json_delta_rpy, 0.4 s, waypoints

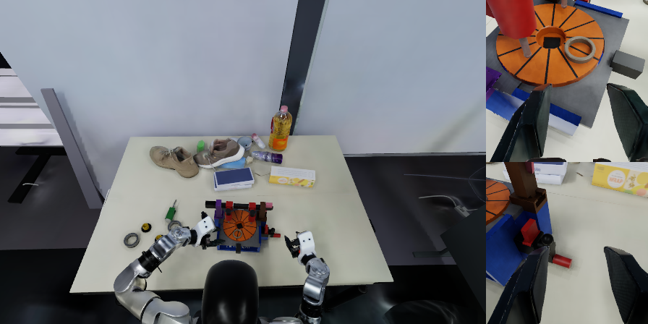R 323 -195 125, 84 40 -36, 43 -91 -2, 42. L 305 64 125, 37 -78 -51, -90 -44 3, 44. Camera -84 -17 987, 66 2 -75, 7 -100 3

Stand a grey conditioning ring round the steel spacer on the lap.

{"right": {"position": {"x": 0.1, "y": 0.6, "z": -0.1}, "rotation": {"roll": 0.0, "pitch": 0.1, "yaw": 0.1}, "grip": 0.50}, "left": {"position": {"x": -15.0, "y": 50.8, "z": 4.8}, "rotation": {"roll": 2.6, "pitch": 2.3, "yaw": 12.2}, "grip": 0.57}}
